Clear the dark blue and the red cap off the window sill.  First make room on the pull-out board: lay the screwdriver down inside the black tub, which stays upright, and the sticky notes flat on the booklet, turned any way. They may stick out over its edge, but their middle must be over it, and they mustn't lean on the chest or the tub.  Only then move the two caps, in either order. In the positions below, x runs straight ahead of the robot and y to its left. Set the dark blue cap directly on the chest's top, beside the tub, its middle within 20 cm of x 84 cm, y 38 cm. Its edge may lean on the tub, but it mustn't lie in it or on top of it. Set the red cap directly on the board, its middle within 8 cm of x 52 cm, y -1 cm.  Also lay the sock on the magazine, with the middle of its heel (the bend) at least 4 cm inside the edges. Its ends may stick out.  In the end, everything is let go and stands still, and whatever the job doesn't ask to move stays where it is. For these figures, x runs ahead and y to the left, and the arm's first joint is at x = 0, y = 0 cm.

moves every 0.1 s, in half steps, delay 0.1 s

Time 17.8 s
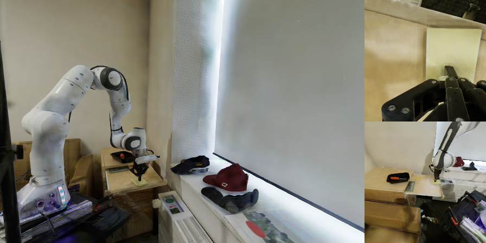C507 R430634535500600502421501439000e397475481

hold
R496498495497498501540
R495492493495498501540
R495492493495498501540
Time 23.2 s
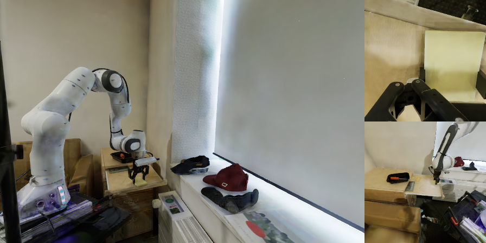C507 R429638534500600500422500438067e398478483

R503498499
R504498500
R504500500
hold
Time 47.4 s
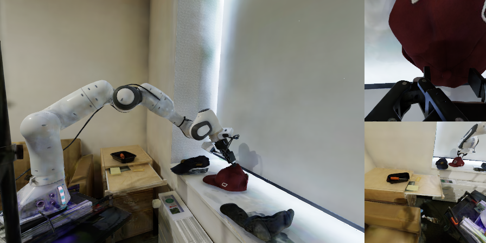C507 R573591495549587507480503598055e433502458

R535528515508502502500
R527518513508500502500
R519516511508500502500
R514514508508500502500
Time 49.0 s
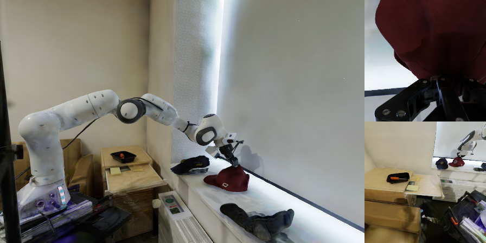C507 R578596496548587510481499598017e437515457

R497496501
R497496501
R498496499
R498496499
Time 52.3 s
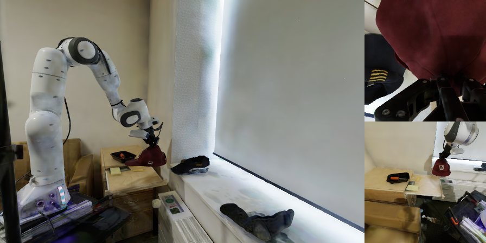C507 R451581540522591536415499553017e383451451

R385544582502488497490
R425564563505494496490
R462580547505498496490
R496588528
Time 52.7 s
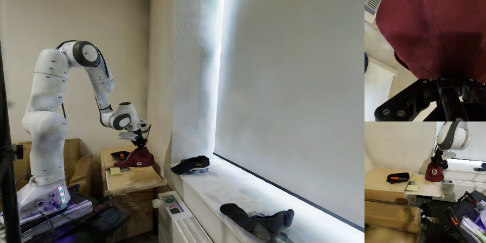C507 R430588550519591538411499546017e380453458

R516588516
R524582518505504496490
R526578524505502496490
R524566527506502497490
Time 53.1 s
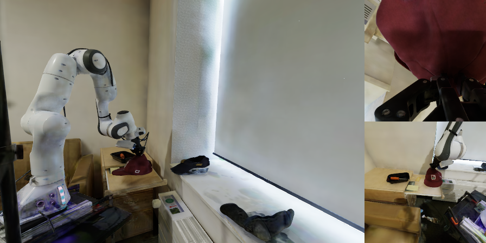C507 R428601549519591537411500546017e385458467

R523556529506502497490
R523542529506502497490
R523530529506502497490
R522516526506502497490
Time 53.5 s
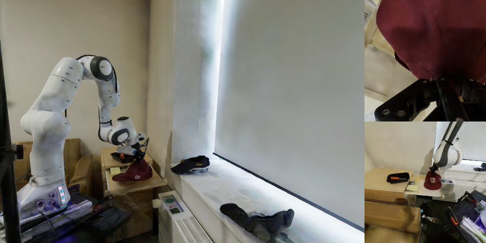C507 R428609550519591536411500546017e388464473

R522506526506502497490
R520500525505502499490
R519498523505500499490
R519498523505500499490
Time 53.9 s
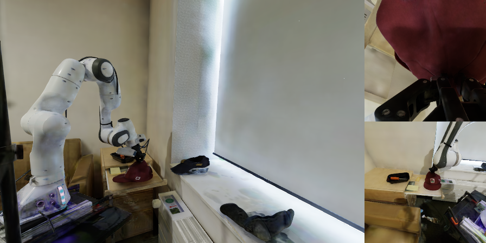C507 R429611550519591537411500546017e389465475

R519500520
R516502516
R511502513
R505504507
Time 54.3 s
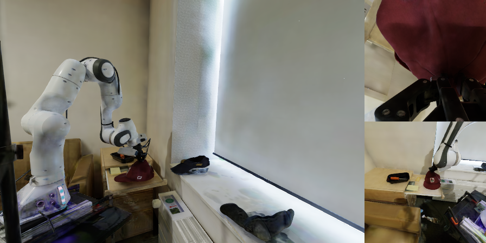C507 R431611552520590538411500546017e391466475

R501502503
hold
hold
hold
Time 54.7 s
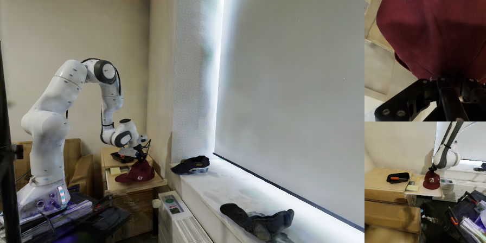C507 R431611553520590539411500546017e391467476

R498496499
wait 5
R498496499500500500539
R499496497500500500539
R499496497500500500539
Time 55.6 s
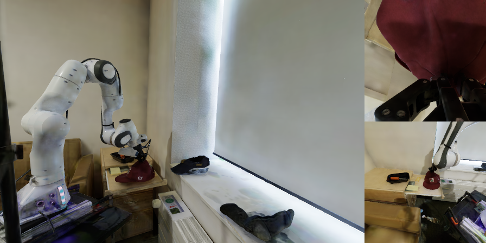C507 R431611553520590539411500546022e391467476

R499496497500500500530
R496474491500500500521
R495452485498500499512
R514434476
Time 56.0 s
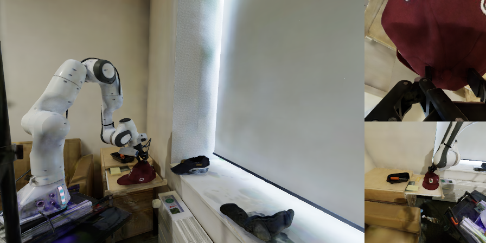C507 R432609554521589540411500546055e391466474

R534424464
R579434458493500501500
R620450451491498500500
R649468452489496499500
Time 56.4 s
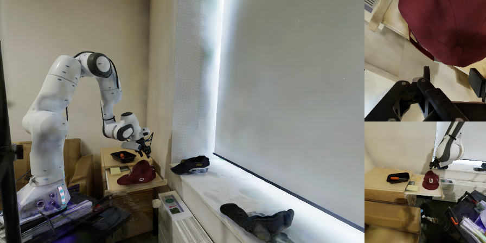C507 R439599552522589540412501547057e390460467

R665478460490496497500
R670484472492494498500
R667486482492494498500
R666492491493492501500
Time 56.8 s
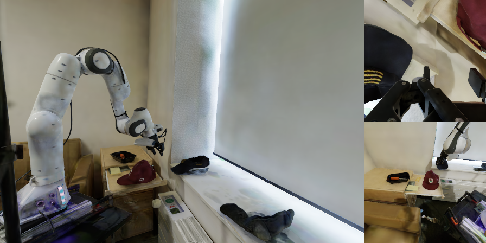C507 R464592543526590536412506548057e397459459

R669496495493492501500
R660500497495492501500
R652502499496494500500
R622508505497494501500
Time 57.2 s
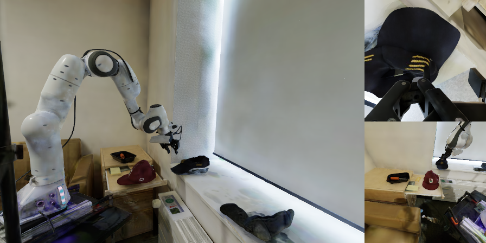C507 R488588538528590533412510547057e405463455

R594512509496494502500
R555516513498494503500
R529518514500494504500
R513520514500494504500
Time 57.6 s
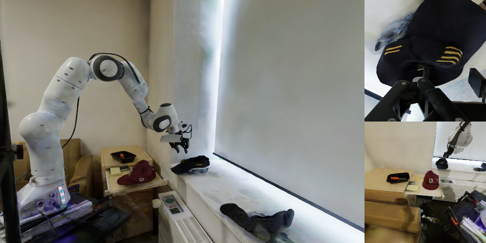C507 R501587538529590532412512546057e411467454

R506518510500494504500
R504518509500496504500
R505516507500496504500
R506514506
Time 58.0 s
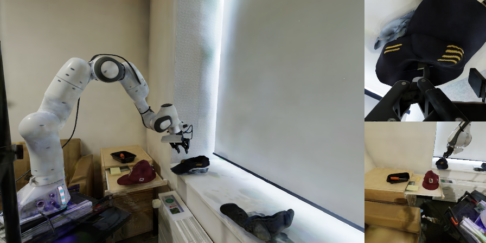C507 R502587538528590533411511545057e412468455

R504510505
R502506504
hold
hold
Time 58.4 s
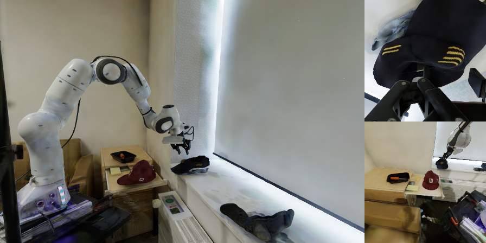C507 R503589539526591533411510544057e414469455

R497498501
R497498498
R498498496
R498498496
R498498496
R498498496
R498498496
R498498496
R504520505505506499500
R510544515511512497500
R518566524514512496500
R525584533514512496500
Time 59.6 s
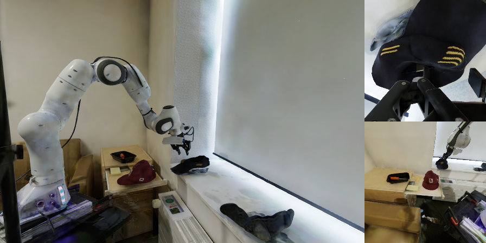C507 R503591540527590534411509545057e415471455

R529578535509510496500
R532564537506508497500
R531542534506506497500
R527528529507506495500
